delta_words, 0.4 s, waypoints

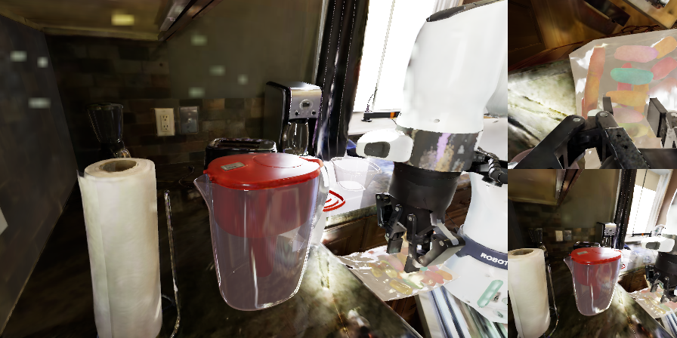R 243 272 312, 6 100 2, 19 1 -98, 36. Camera 399, 1 36 93, 100 -3 0

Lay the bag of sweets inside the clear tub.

R right 42 up 23 away 166 tipnear 1 cw 4 tipleft 3 close 36
